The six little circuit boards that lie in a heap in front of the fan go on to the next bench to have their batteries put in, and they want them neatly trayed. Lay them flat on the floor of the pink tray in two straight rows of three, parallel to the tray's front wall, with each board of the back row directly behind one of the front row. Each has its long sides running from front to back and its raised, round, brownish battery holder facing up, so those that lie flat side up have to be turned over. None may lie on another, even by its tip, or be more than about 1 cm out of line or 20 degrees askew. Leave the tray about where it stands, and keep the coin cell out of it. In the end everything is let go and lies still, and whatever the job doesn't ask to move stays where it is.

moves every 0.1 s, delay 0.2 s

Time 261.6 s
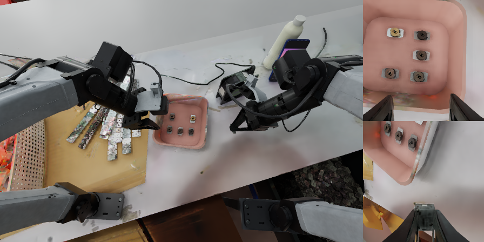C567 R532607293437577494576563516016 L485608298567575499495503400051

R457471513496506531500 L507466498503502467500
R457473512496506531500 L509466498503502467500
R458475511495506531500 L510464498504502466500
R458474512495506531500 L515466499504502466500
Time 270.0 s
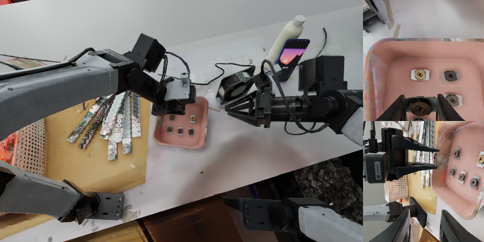C567 R532592299414546524548588503028 L505614308561579499488508401029

R527504487497503488500 L491522502500500530500
R519503488496502491500 L489516500499499523500
R516504488496501493500 L488513499499499521500
R514503489496502494500 L488510499499498519500
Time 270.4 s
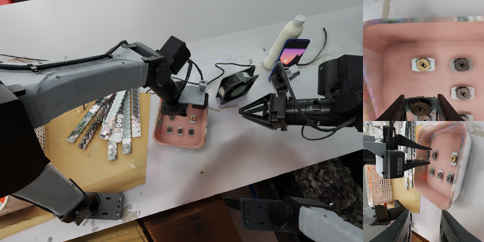C567 R540593298422556528559581502028 L506622309537593500482507402029

R514501491497502495500 L491509500499498517500
R512500492497502495500 L493508498499499515500
R508499493497501497500 L492505497498498512500
R508500493497502497500 L492503498498498512500
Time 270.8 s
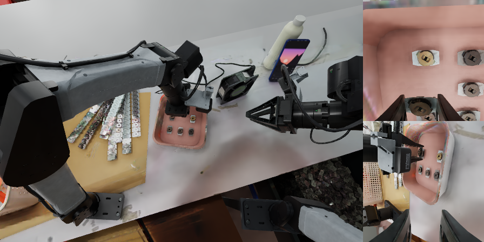C567 R544593296427562530565576501028 L506626310523597502481506402029

R508500493497502497500 L492503498498498513500
R509499493497503496500 L493504497499499514500
R509499494497503497500 L493505496498499514500
R506499494497502498500 L492503495498499511500
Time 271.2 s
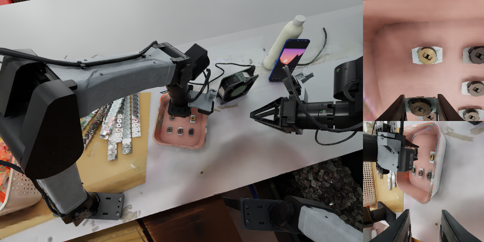C567 R546594296431565531569573501028 L506628311513599503480506402029

R503499495497502500500 L492500496498498507500
R501499495496501501500 L491497496498498505500
R500499495497501502500 L493497496497498504500
R500499496497501502500 L494497496497498503500
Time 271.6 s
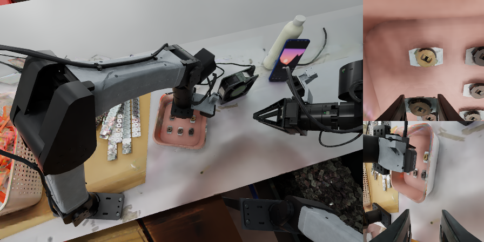C567 R548594295433567532571570500028 L505630311507600503479505402029

R500499496496501502500 L495497496497498503500
R499499496497501502500 L496498497498498502500
R499499497498501502500 L497499498
R499499498 L498501499
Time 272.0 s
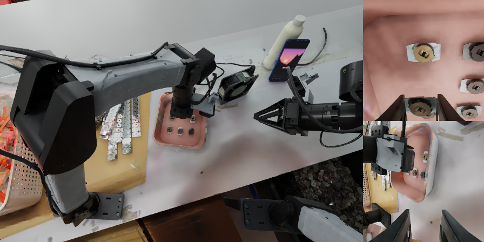C567 R548594295433568532571570499028 L504629310505600502480503402029

L499500500
R498499499
R498499500
hold
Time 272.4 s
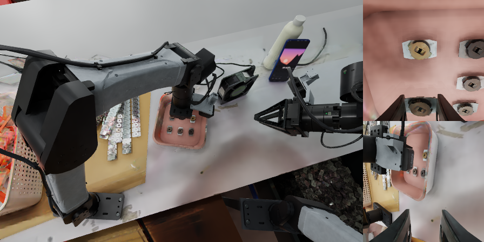C567 R548594294433568531571571498028 L504629310503600501481502402029

hold
hold
hold
hold
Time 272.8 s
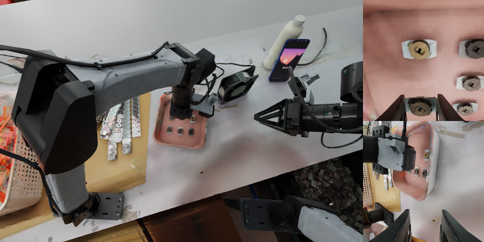C567 R548593294433567531570571498028 L504629310503600501481502402029

L501504500
L500508499500499499500
L500510499
L499512498
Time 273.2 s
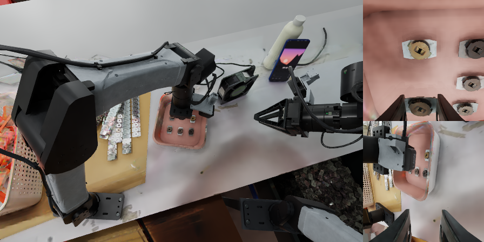C567 R548593294433567531570572497028 L504629310504600502481502402029

L499513497
L499513497
L498513497
L498513497
